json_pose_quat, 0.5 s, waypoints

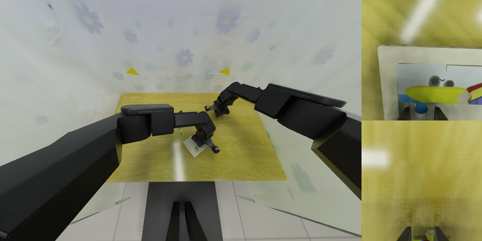R 589 -230 21, -1 -1 -100, 99 15 -2, 17. L 405 -93 14, -1 1 -100, -63 78 1, 17. Base. Camera 218 25 596, 49 -1 -87, 0 -100 1
{"right": {"position": [0.589, -0.230, 0.021], "rotation": [0.001, -0.652, -0.758, 0.009], "gripper": 0.017}, "left": {"position": [0.405, -0.093, 0.014], "rotation": [0.001, 0.331, -0.943, -0.005], "gripper": 0.017}, "base": [0.000, 0.000, 0.000]}

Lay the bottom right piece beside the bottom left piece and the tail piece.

{"right": {"position": [0.595, -0.230, 0.030], "rotation": [-0.001, -0.653, -0.758, 0.000], "gripper": 0.018}, "left": {"position": [0.404, -0.091, 0.009], "rotation": [0.003, 0.335, -0.942, -0.009], "gripper": 0.018}}
